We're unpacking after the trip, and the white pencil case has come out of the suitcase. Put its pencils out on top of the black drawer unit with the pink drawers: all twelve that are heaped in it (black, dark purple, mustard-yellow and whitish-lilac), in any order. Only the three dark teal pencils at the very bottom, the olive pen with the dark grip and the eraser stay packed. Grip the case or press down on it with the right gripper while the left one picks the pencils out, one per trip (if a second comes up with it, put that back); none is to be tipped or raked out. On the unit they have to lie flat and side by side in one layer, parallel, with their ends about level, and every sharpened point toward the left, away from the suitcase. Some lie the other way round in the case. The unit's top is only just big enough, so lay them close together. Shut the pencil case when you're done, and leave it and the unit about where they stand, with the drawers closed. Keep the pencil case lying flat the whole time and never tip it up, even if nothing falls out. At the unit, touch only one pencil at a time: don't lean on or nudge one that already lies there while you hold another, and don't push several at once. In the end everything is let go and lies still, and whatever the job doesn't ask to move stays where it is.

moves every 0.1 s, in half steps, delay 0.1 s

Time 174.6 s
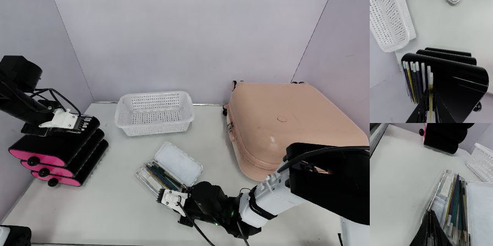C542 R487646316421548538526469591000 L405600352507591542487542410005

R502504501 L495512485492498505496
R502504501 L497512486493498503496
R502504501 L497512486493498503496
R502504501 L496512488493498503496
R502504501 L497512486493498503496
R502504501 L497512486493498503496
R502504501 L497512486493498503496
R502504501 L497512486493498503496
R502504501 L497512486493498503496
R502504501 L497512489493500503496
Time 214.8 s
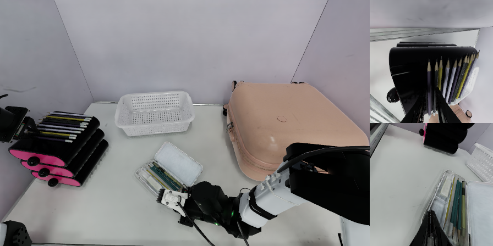C542 R487646316421548538526469591000 L383604349507592539513460591014

R502504501 L512430455502500501500
R502504501 L552410455502504504500
R502504501 L590396462505510508500
R502504501 L640414469501516510500
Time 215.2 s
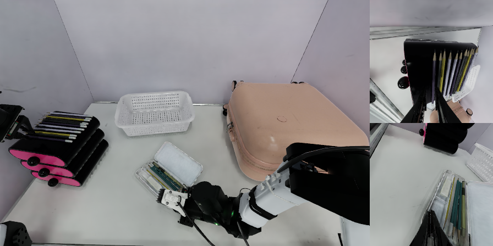C542 R487646316421548538526469591000 L388595343506593537517462591014

R502504501 L665434474495518508500
R502504501 L669462476489514510500
R502504501 L663474482486510510500
R502504501 L659490491484508511500
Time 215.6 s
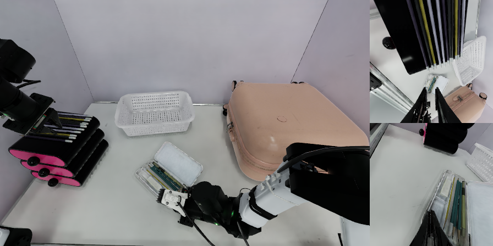C542 R487646316421548538526469591000 L418588340510594531538467586014

R502504501 L659500496484510511500
R502504501 L659512498485512509487
R502504501 L660520497485514509487
R502504501 L656538496486516508494
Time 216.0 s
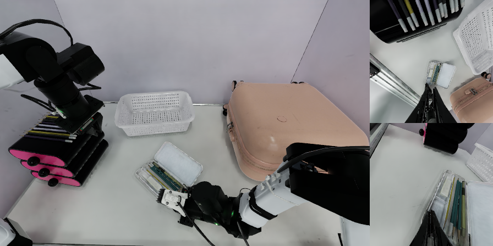C542 R487646316421548538526469591000 L446592339507598519553480583000

R502504501 L653552497484518507500
R502504501 L635584495484518507500
R502504501 L623604497486518503500
R502504501 L598630495488512500500
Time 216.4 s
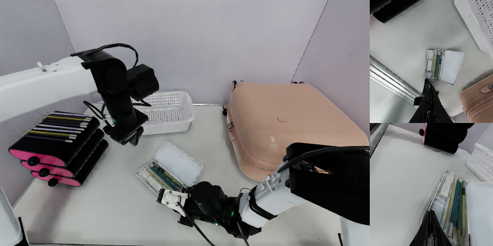C542 R487646316421548538526469591000 L467606337500600508564494576000

R502504501 L583646500493508496500
R502504501 L560650502496504495500
R502504501 L551644509498500492500
R502504501 L544616513502498489500
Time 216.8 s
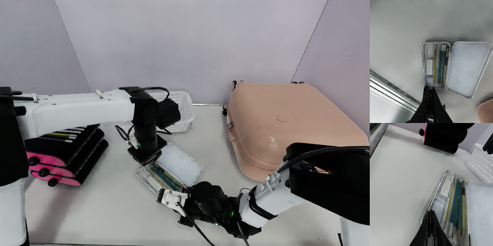C542 R487646316421548538526469591000 L474630336496600502568502573000

R502504501 L538594514505496489500
R502504501 L535564512505496489500
R502504501 L530546509505496489500
R502504501 L523524505504496490500
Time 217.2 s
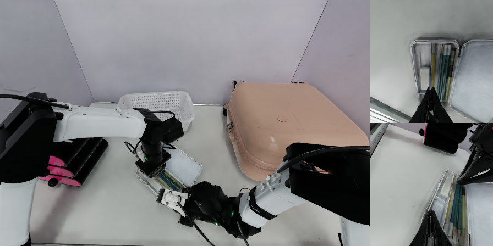C542 R487646316421548538526469591000 L477643337498600502568500573000

R502504501 L518510502503498492500
R502504501 L514502500501498494500
R502504501 L514500497
R502504501 L510500495
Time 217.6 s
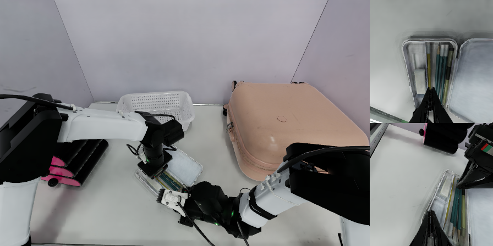C542 R487646316421548538526469591000 L478645338500600504568497573000

R502504501 L509500494
R502504501 L509500494
R502504501 L509500494
R502504501 L509500494
R502504501 L509500494
R502504501 L505500496
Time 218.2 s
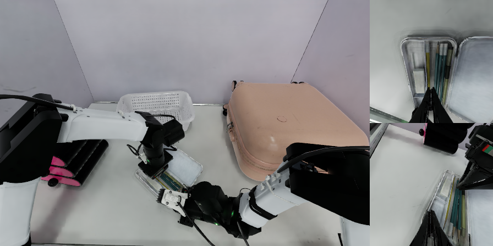C542 R487646316421548538526469591000 L479645338501600504568497573000

R502504501
R502504501
R502504501
R502504501
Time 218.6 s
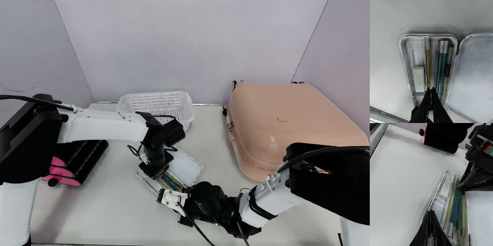C542 R487646316421548538526469591000 L479645338501600504567496574000

R502504501 L501506498
R502504501 L503510495
R502504501 L503510495
R502504501 L502510497
R502504501 L503508499
R502504501 L500506500
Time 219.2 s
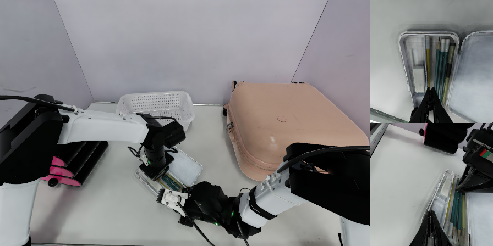C542 R487646316421548538526469591000 L479646337501600504567496574000

R502504501 L500506500
R502504501
R502504501
R502504501
R502504501
R502504501
R502504501
R502504501
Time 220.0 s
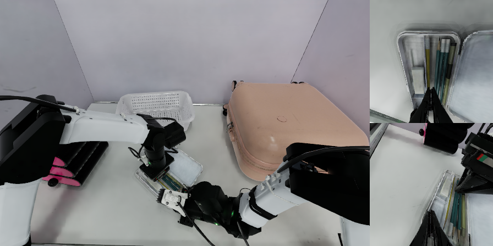C542 R487646316421548538526469591000 L479646337501600504567497574000

R502504501
R502504501
R502504501
R502504501
R502504501
R502504501
R502504501
R502504501 L499504502
R502504501 L495510504
R502504501 L495512504
R502504501 L497514505
R502504501 L500510504
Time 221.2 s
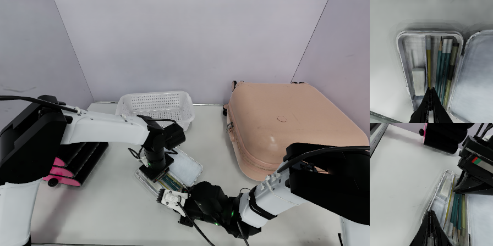C542 R487646316421548538526469591000 L479648337501600503567497574000

R502504501 L501508506
R502504501 L500504504
R502504501 L500502504
R502504501 L498502503501500503500
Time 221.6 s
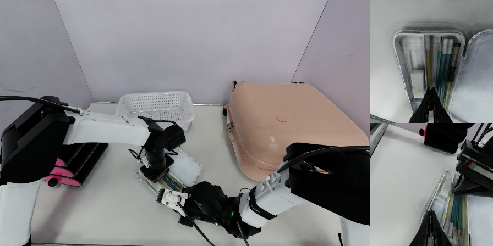C542 R487646316421548538526469591000 L479649337501600504567497574000

R502504501 L498504503
R502504501 L498504503
R502504501 L497500505
R502504501 L497498505
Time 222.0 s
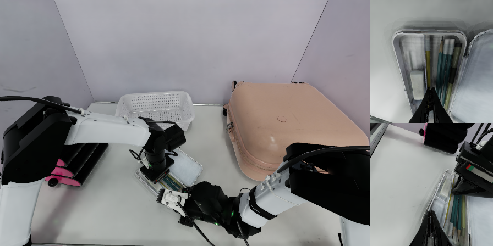C542 R487646316421548538526469591000 L479649337500600504567497574000

R502504501 L497498505
R502504501 L497498505
R502504501 L497498505
R502504501 L497498505
R502504501 L497498505
R502504501 L500498504
R502504501
R502504501
R502504501
R502504501
R502504501
R502504501
R502504501 L502496501
R502504501 L502496501
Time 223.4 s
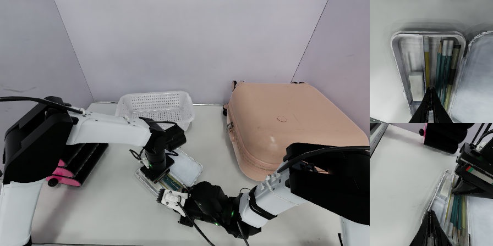C542 R487646316421548538526469591000 L479650337500600504567497574000

R502504501 L502496501
R502504501 L500500500
R502504501 L501502498
R502504501 L501504498
R502504501 L499506497
R502504501 L498508499
R502504501 L500508500
R502504501 L501508503
R502504501 L504510505
R502504501 L506508506
R502504501 L506506506
R502504501 L507502507
R502504501 L507500507
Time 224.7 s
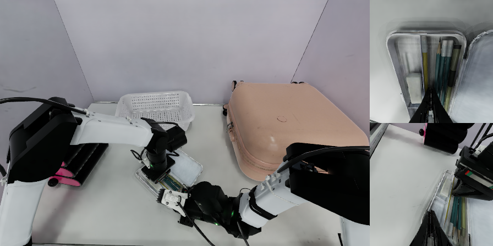C542 R487646316421548538526469591000 L480651338500600504567497574000

R502504501 L506502506
R502504501 L504502505
R502504501 L502502504
R502504501
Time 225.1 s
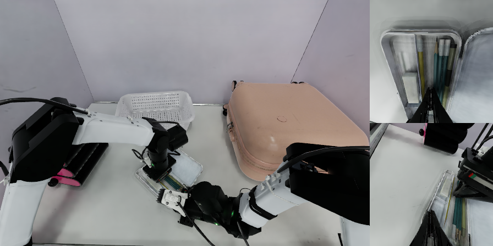C542 R487646316421548538526469591000 L481651339500600504567497574000

R502504501
R502504501
R502504501
R502504501
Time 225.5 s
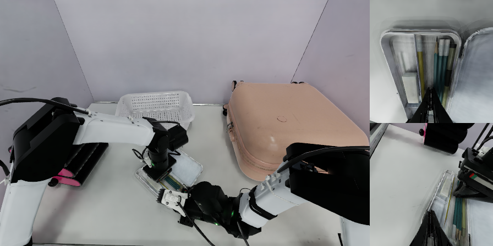C542 R487646316421548538526469591000 L481651339499600504567498574000

R502504501
R502504501
R502504501
R502504501
R502504501
R502504501
R502504501
R502504501
R502504501
R502504501 L499496502498500503500
R502504501 L499492502493500507500
R502504501 L497486498493500507500
R502504501 L493482496494500506500
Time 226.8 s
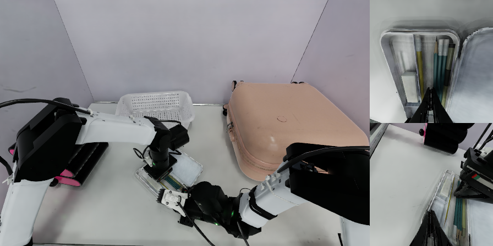C542 R487646316421548538526469591000 L481650339497600502567501574000

R502504501 L489482491
R502504501 L487482487
R502504501 L485486486
R502504501 L483486485
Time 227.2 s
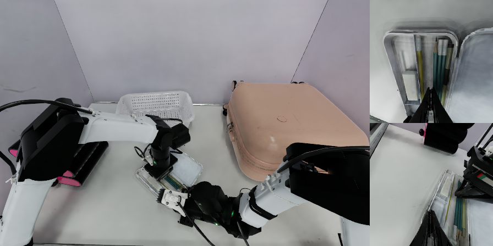C542 R487646316421548538526469591000 L481650339496600501567501574000

R502504501 L485488483
R502504501 L485488483
R502504501 L487486487
R502504501 L489484488
R502504501 L489482488
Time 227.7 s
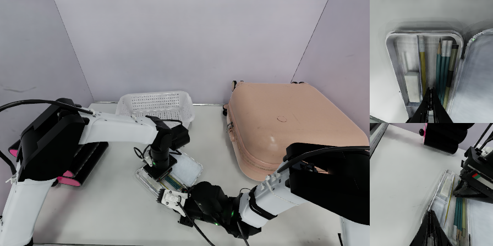C542 R487646316421548538526469591000 L480651338495600501567503574000

R502504501 L489482488
R502504501 L489484488
R502504501 L489482488
R502504501 L487482487
R502504501 L489482488
R502504501 L489482488
R502504501 L489482488
R502504501 L489482488
R502504501 L489482488
R502504501 L489482488
R502504501 L489482488
R502504501 L492482490
R502504501 L499484494
R502504501 L499492497
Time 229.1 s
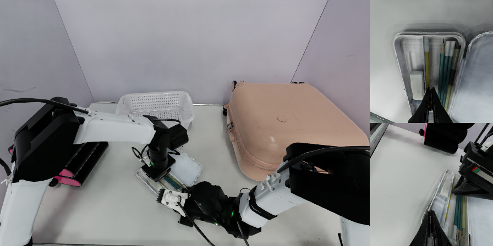C542 R487646316421548538526469591000 L479648338497600502567501574000

R502504501 L498502496
R502504501 L497506493
R502504501 L499506494
R502504501 L498506496
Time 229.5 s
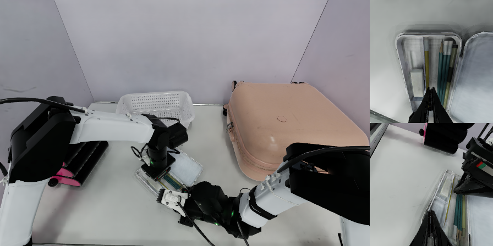C542 R487646316421548538526469591000 L479648337497600501567501574000

R502504501 L499504497
R502504501 L499504497
R502504501 L499504497
R502504501 L499504497
R502504501 L499504497
R502504501 L499504497
R502504501 L499504494
R502504501 L495506492
R502504501 L494508494
R502504501 L496510495
R502504501 L501508498
R502504501 L503508499
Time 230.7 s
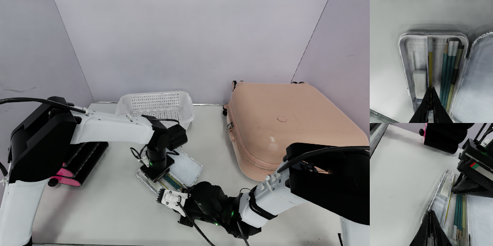C542 R487646316421548538526469591000 L478649337496600500567503574000

R502504501 L503510499
R502504501 L503512499
R502504501 L503514499
R502504501 L503516499
R502504501 L503514499
R502504501 L503514499
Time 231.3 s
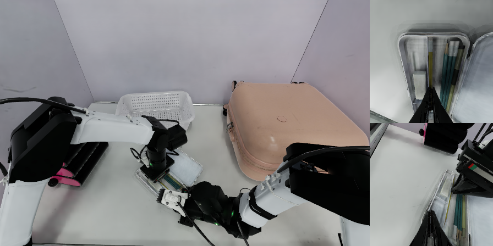C542 R487646316421548538526469591000 L478649337496600500567502574000

R502504501 L503512499
R502504501 L503512499
R502504501 L503512499
R502504501 L503512499
R502504501 L503514499
R502504501 L503512499
R502504501 L503512499
R502504501 L503512499
R502504501 L503512499
R502504501 L503512499
R502504501 L503512499
R502504501 L503512499
R502504501 L503512499
R502504501 L502506501
R502504501 L503500502
R502504501 L505500503
R502504501 L505500503
R502504501 L505502503
R502504501 L507504504
R502504501 L507506504
R502504501 L507508504
R502504501 L507510504
R502504501 L507512504
R502504501 L507514504
R502504501 L507516504
R502504501 L507516504
R502504501 L507516504
R502504501 L507516504
R502504501 L507516504
R502504501 L507516504
R502504501 L507514504
R502504501 L507514504
R502504501 L507514504
R502504501 L507514504
R502504501 L507514504
R502504501 L507516504
R502504501 L507516504
R502504501 L507516504
R502504501 L507514504
R502504501 L507514504
R502504501 L505504503
R502504501 L503496502
R502504501 L503490502
R502504501 L503486502
R502504501 L503486502
R502504501 L503486502
R502504501 L503486502
R502504501 L503488502
R502504501 L503492502
R502504501 L502494501
R502504501 L500496500
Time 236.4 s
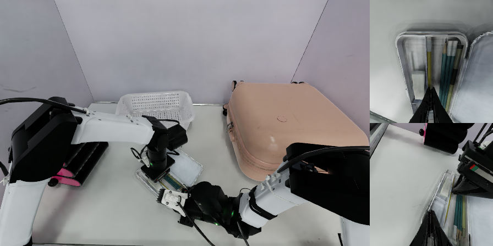C542 R487646316421548538526469591000 L479649337496600501567502574000

R502504501 L500498500
R502504501
R502504501
R502504501
R502504501
R502504501
R502504501
R502504501
R502504501
R502504501
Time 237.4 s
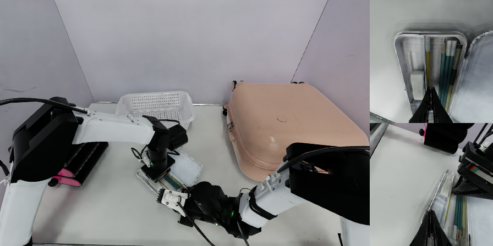C542 R487646316421548538526469591000 L479649337496600501567502574000

R502504501
R502504501
R502504501
R502504501
R502504501
R502504501
R502504501
R502504501
R502504501 L502500501
R502504501 L502504501
R502504501 L502506501
R502504501 L502508501
R502504501 L502510501
R502504501 L500514500
R502504501 L501514498
R502504501 L499516497
R502504501 L498516499
R502504501 L498516499
R502504501 L499516497
R502504501 L498516499
R502504501 L499516497
R502504501 L499516497
R502504501 L498516499
R502504501 L498516499
R502504501 L499514497
R502504501 L499516497
R502504501 L499514497
R502504501 L498514499
R502504501 L498516499
R502504501 L498508499
R502504501 L499500497
R502504501 L498496496
R502504501 L498492496
R502504501 L499490497
R502504501 L499490497
R502504501 L499492497
R502504501 L498494499
R502504501 L498498499
R502504501 L499500497
R502504501 L499502497
R502504501 L499506497
R502504501 L498508499
R502504501 L499510497
R502504501 L498510499
R502504501 L500510500
R502504501 L503510502
R502504501 L505510503
R502504501 L506510506
R502504501 L507510507
R502504501 L507508507
R502504501 L506508509
